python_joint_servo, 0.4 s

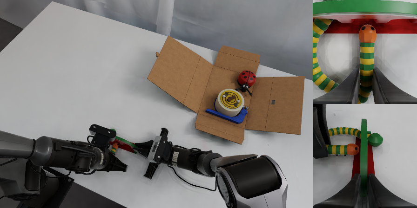R joints 23 131 -51 -60 -62 14, 219 103 20, -7 94 -35, 100 7 1, 8. L joints -47 82 -21 24 29 -80, 146 172 19, 25 1 -97, 7 -100 1, 15. Camera 26 -50 732, 45 20 -87, 41 -91 0
right.servo_j([0.402, 2.278, -0.897, -1.045, -1.074, 0.236])
right.gripper.move(0.008)
left.servo_j([-0.825, 1.428, -0.370, 0.426, 0.505, -1.389])
left.gripper.move(0.015)

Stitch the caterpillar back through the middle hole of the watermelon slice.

right.gripper.move(0.000)
left.servo_j([-0.800, 1.461, -0.403, 0.433, 0.524, -1.468])
left.gripper.move(0.000)
